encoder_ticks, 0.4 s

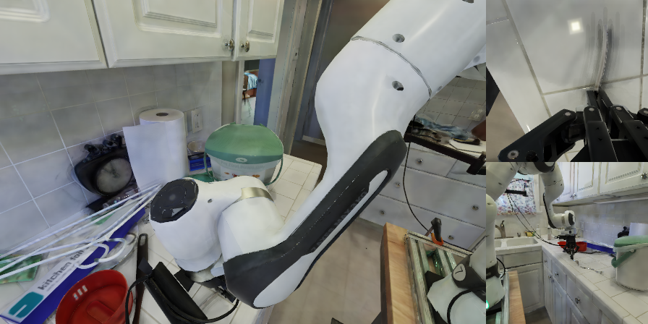R joints 22 35 8 -110 -23 132 150, 514 253 19, -5 -25 -97, 98 -21 0, 4. Camera 363 481 532, 40 -77 -51, -87 -49 7
2301,2441,2135,791,1788,3552,3755,4

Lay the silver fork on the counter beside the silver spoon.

2279,2398,2146,774,1785,3534,3711,0
